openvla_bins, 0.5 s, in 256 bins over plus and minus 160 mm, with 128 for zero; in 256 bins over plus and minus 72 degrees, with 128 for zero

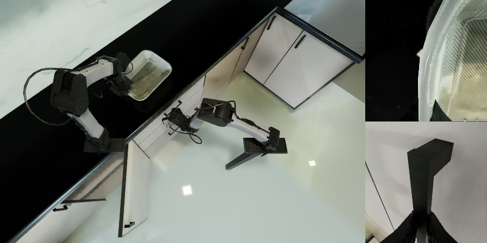R -55 -71 1212, -36 -52 77, -39 -66 -64, 13. L -300 -146 1030, 1 38 93, 62 -72 29, 3. Camera 1358, 0 -36 -93

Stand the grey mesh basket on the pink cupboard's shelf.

137 135 126 128 128 128 87 129 127 128 129 129 127 97
